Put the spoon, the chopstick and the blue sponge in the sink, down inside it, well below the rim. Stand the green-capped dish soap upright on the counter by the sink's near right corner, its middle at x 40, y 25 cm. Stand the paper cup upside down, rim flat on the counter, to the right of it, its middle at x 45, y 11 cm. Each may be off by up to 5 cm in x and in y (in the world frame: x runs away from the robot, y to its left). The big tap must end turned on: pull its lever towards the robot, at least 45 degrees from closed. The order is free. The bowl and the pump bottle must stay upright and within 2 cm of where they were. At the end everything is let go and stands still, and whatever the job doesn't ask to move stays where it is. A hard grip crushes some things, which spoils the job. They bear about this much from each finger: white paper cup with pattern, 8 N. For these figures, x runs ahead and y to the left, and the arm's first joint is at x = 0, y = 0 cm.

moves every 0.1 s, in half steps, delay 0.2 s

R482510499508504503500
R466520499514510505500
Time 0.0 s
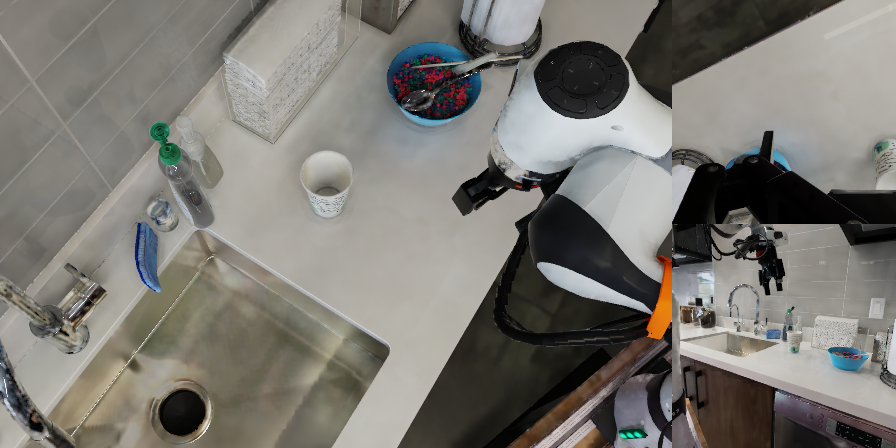C567 R553691343507598520415517450088e644622256

R444532500523516508500
R432544501529520508500
R427550505533524508500
R429552509535526509500
R429550511535526509500
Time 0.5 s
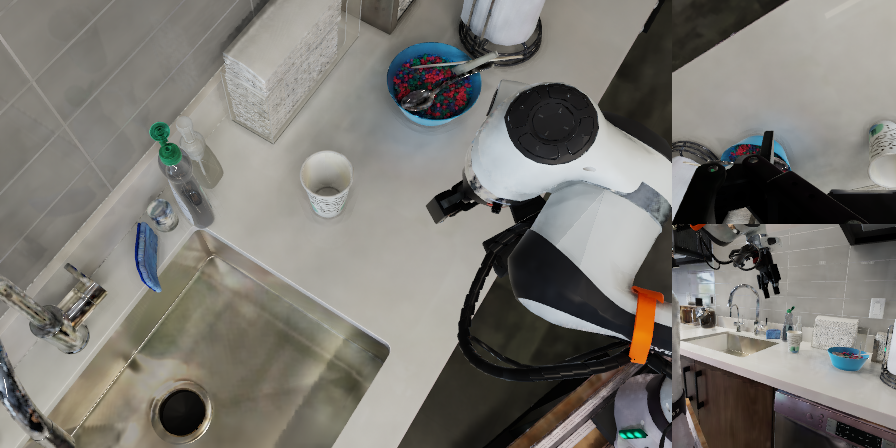C567 R543696341505595531410518459088e640621256

R429548513535526511500
R427546513535524511500
R425546512533524510500
R421544512533524512500
R415542512533524512500
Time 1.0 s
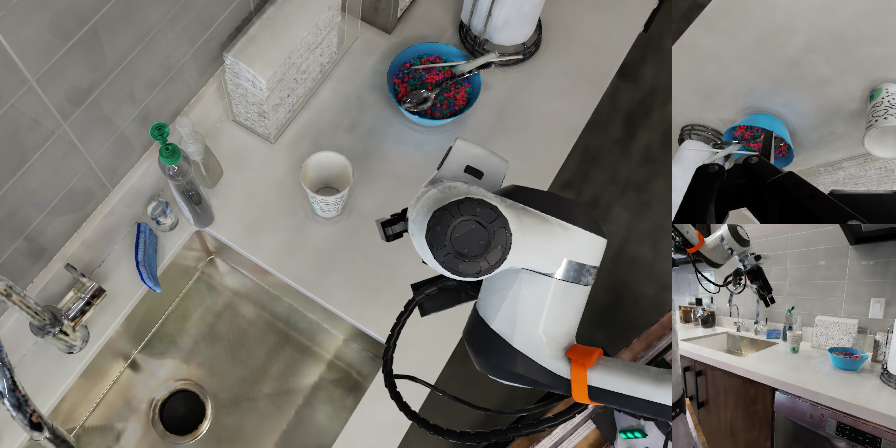C567 R531704341506587549405520476088e632621257

R411540511531524514500
R407540511531524514500
R411540509527524514500
R431524509517520511500
R435516505509516515500
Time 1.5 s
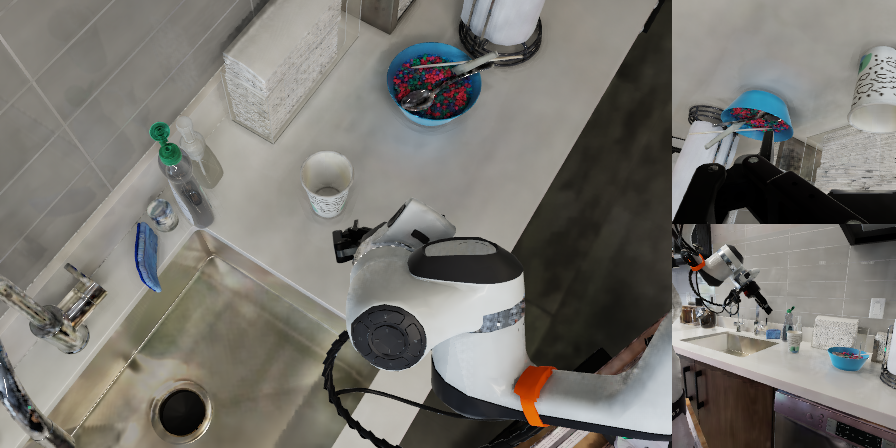C567 R516714341510571570402519495088e618621269

R443512512503516514500e460528714
R433528509509518515500
R424546502513522513500
R418562498519524511500
R414570496523526510500
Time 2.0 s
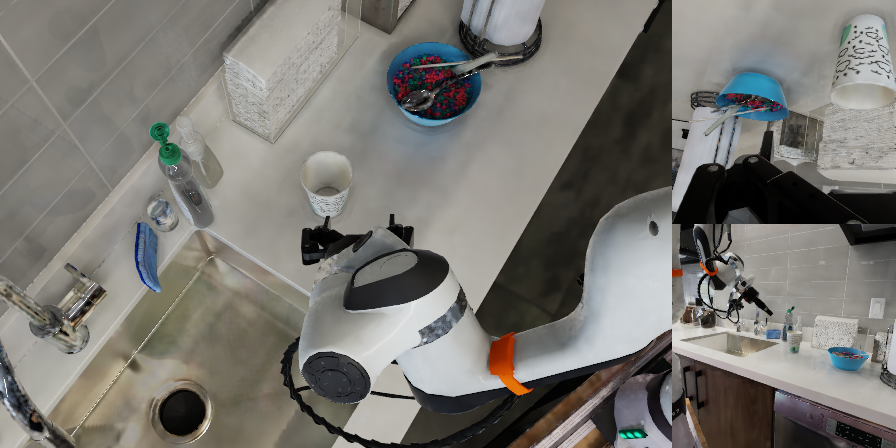C567 R507715343511563577401511505088e608623295

R421576506525524508500
R428576519525524508500
R449578534524520506500
R465576546522516504500
R481550539516512501500
